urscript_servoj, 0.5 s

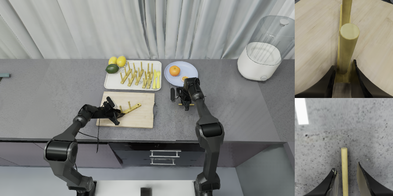R joints 8 116 -105 1 74 -79, 437 -230 40, 16 1 -99, 99 -4 16, 24. L joints -4 94 -57 -62 44 95, 365 135 34, 37 -59 -71, -85 -53 0, 18. Camera -137 -38 942, 56 2 -83, 0 -100 -3
servoj([0.1312, 2.0290, -1.8241, 0.0246, 1.2834, -1.3793]) # right
rq_move(193) # right
servoj([-0.0761, 1.6419, -0.9895, -1.0807, 0.7605, 1.6501]) # left
rq_move(209) # left

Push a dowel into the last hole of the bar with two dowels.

servoj([0.1313, 2.1165, -1.8462, 0.0194, 1.2920, -1.3786]) # right
rq_move(196) # right
servoj([-0.0840, 1.6450, -0.9872, -1.0784, 0.7711, 1.6677]) # left
rq_move(255) # left
